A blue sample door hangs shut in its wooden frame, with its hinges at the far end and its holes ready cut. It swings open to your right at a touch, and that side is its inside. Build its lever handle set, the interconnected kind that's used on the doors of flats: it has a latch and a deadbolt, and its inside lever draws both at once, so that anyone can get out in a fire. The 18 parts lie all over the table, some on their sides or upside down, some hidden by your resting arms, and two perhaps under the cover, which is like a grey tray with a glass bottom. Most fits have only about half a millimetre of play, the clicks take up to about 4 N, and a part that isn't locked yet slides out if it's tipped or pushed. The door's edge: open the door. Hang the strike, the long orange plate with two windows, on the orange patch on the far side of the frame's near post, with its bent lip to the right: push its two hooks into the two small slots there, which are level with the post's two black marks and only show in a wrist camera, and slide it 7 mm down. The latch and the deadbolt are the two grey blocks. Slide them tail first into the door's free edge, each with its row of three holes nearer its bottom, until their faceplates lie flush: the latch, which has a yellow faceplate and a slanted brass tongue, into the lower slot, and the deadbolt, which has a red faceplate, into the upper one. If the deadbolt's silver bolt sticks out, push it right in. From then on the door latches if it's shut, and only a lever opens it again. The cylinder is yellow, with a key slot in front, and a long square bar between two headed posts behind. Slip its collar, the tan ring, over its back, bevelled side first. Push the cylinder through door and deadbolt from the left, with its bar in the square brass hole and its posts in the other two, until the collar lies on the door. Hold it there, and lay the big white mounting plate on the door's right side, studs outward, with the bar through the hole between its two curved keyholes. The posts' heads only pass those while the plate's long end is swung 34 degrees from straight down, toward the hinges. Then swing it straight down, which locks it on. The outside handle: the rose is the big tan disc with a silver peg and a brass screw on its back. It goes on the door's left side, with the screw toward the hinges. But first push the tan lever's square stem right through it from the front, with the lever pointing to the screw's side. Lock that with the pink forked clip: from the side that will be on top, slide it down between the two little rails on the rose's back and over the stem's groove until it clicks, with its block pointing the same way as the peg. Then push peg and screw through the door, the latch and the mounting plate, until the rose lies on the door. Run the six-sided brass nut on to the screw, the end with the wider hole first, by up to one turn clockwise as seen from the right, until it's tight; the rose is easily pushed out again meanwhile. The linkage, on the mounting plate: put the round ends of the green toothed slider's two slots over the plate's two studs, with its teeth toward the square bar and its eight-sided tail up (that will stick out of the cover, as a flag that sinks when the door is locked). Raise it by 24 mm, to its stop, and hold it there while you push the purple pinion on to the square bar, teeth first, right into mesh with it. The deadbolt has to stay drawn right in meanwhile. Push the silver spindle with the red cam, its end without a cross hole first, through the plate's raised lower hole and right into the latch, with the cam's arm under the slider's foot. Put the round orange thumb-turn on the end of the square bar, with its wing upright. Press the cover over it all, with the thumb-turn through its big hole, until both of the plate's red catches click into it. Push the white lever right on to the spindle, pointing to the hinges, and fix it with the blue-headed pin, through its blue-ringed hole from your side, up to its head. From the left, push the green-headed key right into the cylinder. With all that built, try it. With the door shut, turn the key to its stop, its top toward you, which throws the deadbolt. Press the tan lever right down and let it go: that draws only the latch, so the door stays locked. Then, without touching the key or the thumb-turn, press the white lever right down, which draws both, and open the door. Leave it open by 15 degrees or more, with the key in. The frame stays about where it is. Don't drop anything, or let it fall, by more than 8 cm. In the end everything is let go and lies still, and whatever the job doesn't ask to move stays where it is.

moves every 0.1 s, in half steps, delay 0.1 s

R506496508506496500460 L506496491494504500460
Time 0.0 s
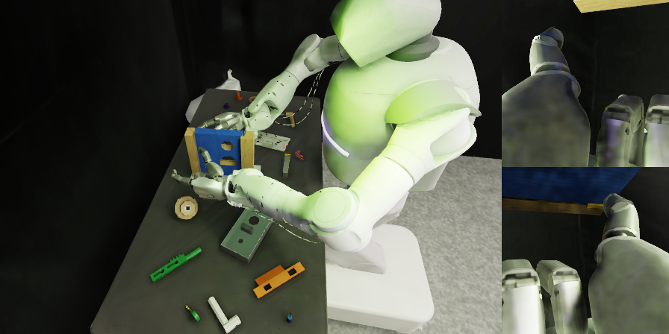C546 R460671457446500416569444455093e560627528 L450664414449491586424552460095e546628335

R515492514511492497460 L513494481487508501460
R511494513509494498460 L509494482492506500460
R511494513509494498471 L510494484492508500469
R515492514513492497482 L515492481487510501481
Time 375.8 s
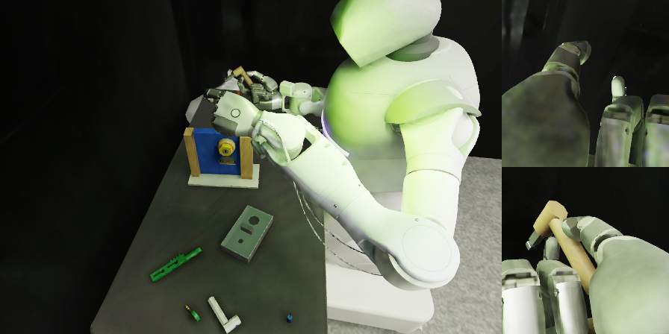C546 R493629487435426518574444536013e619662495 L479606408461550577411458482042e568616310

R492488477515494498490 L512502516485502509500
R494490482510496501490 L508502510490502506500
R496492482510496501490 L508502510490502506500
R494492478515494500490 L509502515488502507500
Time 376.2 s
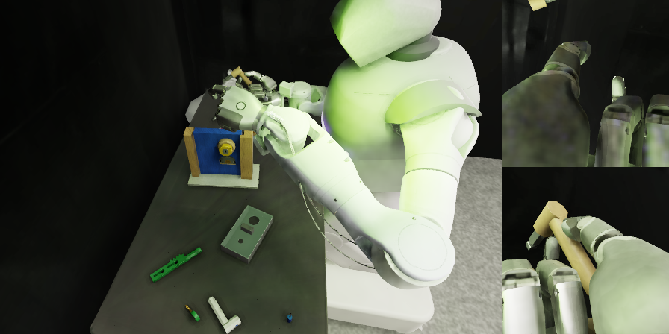C546 R492626482434425506572439533013e617662496 L482606411458555572414451488042e567616311

R495490474517494498490 L510502515487502509500
R495490474517494498490 L510502515485502509500
R494492482511494499490 L507502512490500506500
R497494481511494499490 L507500512490500506500
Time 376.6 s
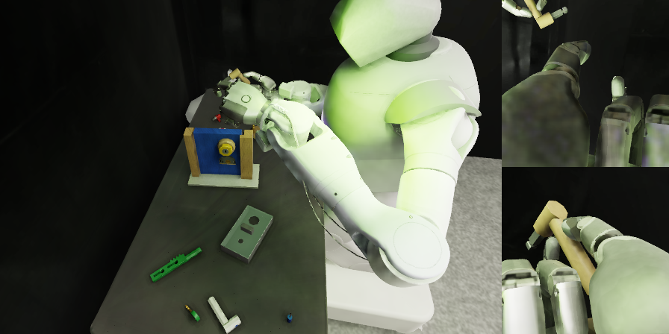C546 R491625477434425496571436529013e615662499 L484607414456559568416446493042e566616312

R498494475515494500490 L509502513487502509500
R496492474515494500490 L510502515487502509500
R496492474515494500490 L510502515488502507500
R498494477513496499490 L507500512490500508500
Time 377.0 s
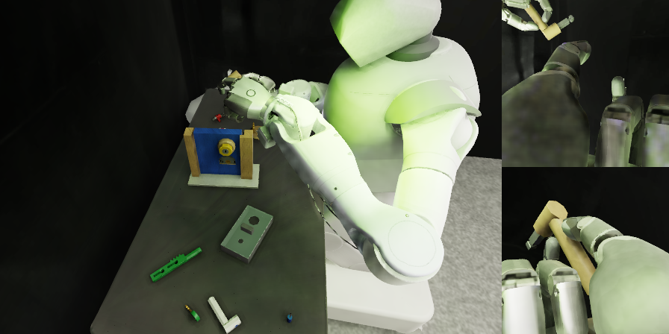C546 R490623472433427485569432526013e612661502 L486607417453562563420440500042e564617313

R498496477513496499490 L507500512490500508500
R499496473513494499490 L509502513488502507500
R501496471513494499490 L509502513488502507500e491514510
R501496471513494499490 L509502513488502507500e491516512
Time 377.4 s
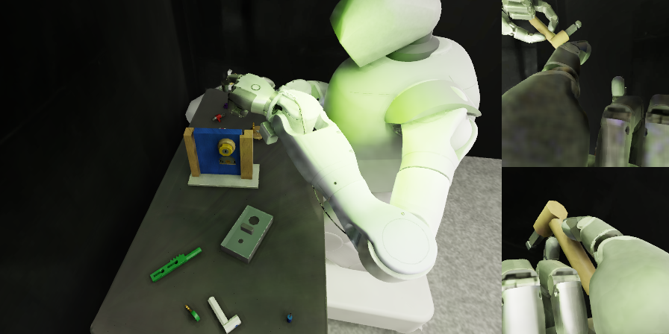C546 R490623467434429476567429522013e610661505 L487607419450565558423436505042e562617314

R499496473515494500490 L509502513488502507500
R500498484510496501490 L506500510493500504500
R501498482508498500490 L506500510493500504500
R503498474511496499490 L508502510490500506500
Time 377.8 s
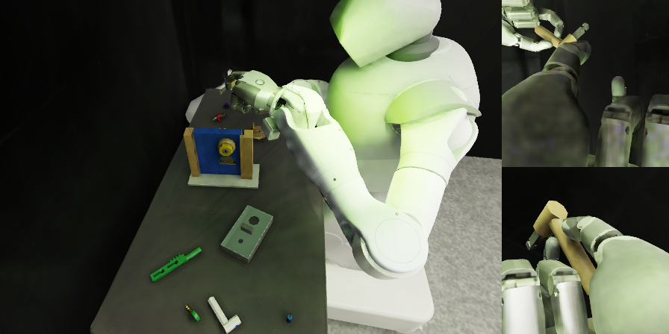C546 R490622462434432467566427519013e607660508 L489608422448567553426434511042e560619316

R503498472513494499490 L508502510490502508500
R501498473513494499490 L507502512490502508500
R501498473513496499490 L509502513490502508500e490518516
R502498478511496499490 L508500510492500506500e494522515
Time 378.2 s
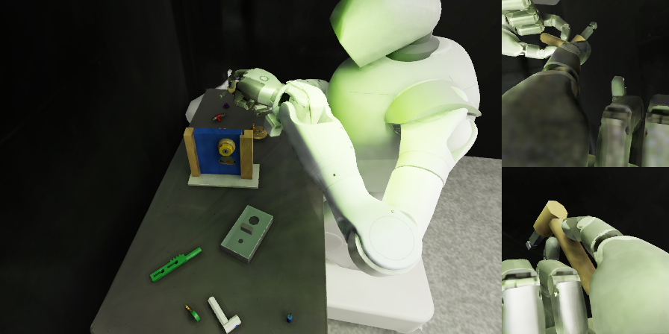C546 R490622456435436459565425515013e605659509 L491608424445568549430431517042e558619317

R502498478511496499490 L507502512490500506500
R503498474511496499490 L509502513488502507500
R503498474510496501490 L509500513488502507500
R502498476512496501490 L509500513490500508500
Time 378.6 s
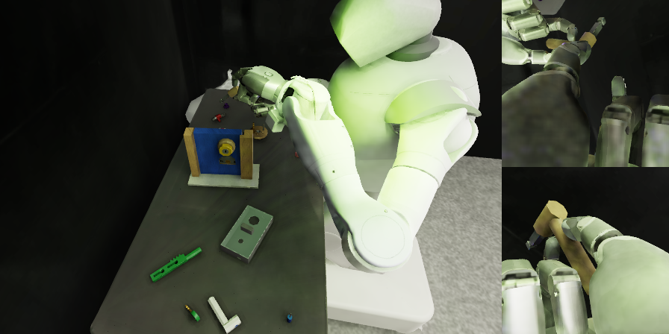C546 R490622451436440453564424511013e602659511 L492609426442568545433429522042e557622320

R502500478511496499490 L507500512490500508500e491520518
R500498484506496500490 L506502510493502504500e495524517
R500498485506496500490 L505504512493502504500
R500500485508498500490 L505504512490500506500
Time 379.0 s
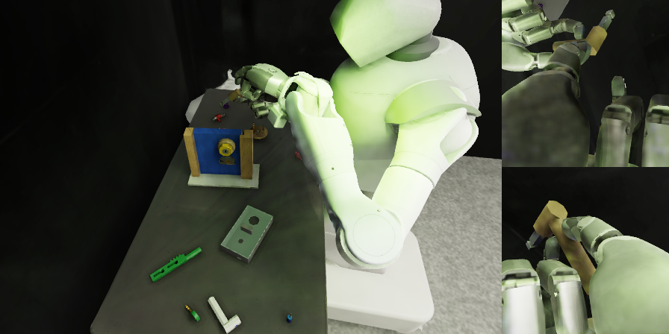C546 R491622446437443446563423508013e599658512 L494609429439569540437428528042e555624323

R502498486508498500490 L507502512490502506500
R502498486506498500490 L505502512490502506500
R501498488506498500490 L504502509492500506500e493516517
R501500490 L502502507495500505500e498518516
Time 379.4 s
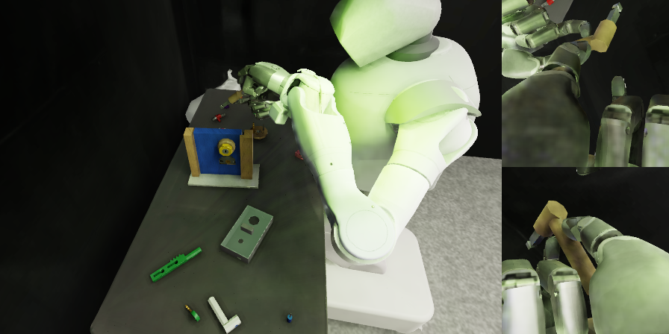C546 R491622443438447443563422505013e596658513 L495610431437569535440427534042e552625325

R501500496 L500506506
L495506505
L495506503
L495504503
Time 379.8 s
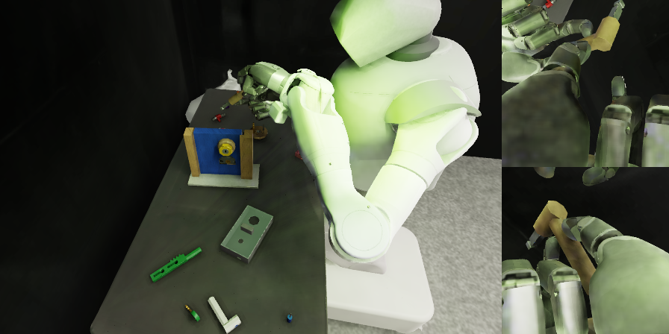C546 R491622442438447442562422504013e596657513 L495610432436569534441427535042e552627327

L495506503
L495506503
L495504503
L495504503
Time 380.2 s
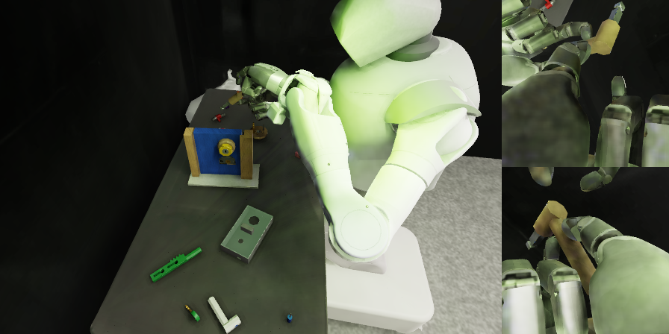C546 R491622442438447442563422504013e596657513 L494612433436569534441427535042e552627327

Re507506489 L495504503
Re507506487 L495506503
L495506503
L495504503
